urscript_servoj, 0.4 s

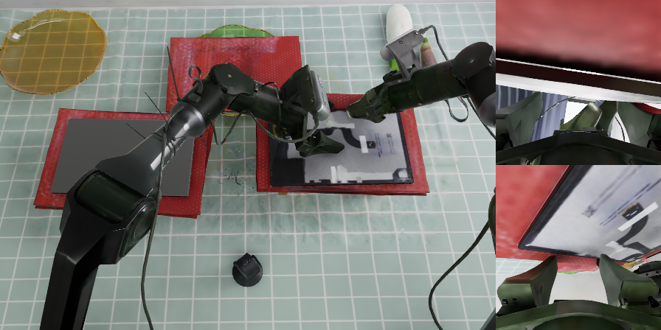R joints -3 114 -89 43 60 -61, 457 -190 134, 28 57 -77, -67 69 26, 54. L joints -31 134 -114 -65 58 81, 409 -131 131, -2 -86 -51, 99 7 -14, 90. Camera -8 1 813, 45 2 -89, 1 -100 -2
servoj([-0.0489, 1.9960, -1.5594, 0.7509, 1.0531, -1.0603]) # right
rq_move(116) # right
servoj([-0.5409, 2.3462, -1.9901, -1.1314, 1.0062, 1.4085]) # left
rq_move(24) # left

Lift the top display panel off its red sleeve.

servoj([-0.0437, 1.9964, -1.5497, 0.7405, 1.0214, -1.0543]) # right
servoj([-0.5689, 2.2722, -1.8437, -1.1620, 1.0124, 1.4841]) # left
